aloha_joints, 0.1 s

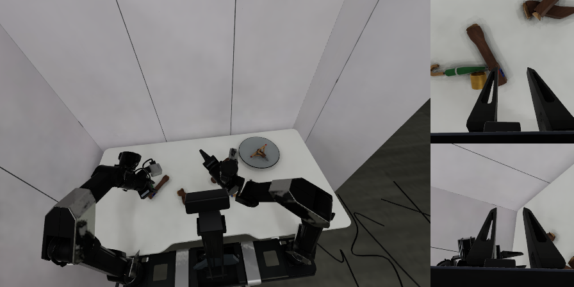R joints 56 102 -56 -46 -28 70, 320 7 251, 88 47 -1, 15 -30 -94, 35. L joints -13 91 -69 46 -15 51, 276 236 117, 28 -33 -90, -89 -44 -12, 37. Camera -122 -13 809, 66 -4 -75, -10 -99 -3
[-0.220, 1.592, -1.209, 0.805, -0.267, 0.894, 0.39, 0.984, 1.782, -0.978, -0.796, -0.485, 1.225, 0.36]

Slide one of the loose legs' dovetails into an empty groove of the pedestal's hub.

[-0.247, 1.731, -1.342, 0.927, -0.317, 1.010, 0.37, 0.989, 1.785, -0.979, -0.807, -0.489, 1.229, 0.36]
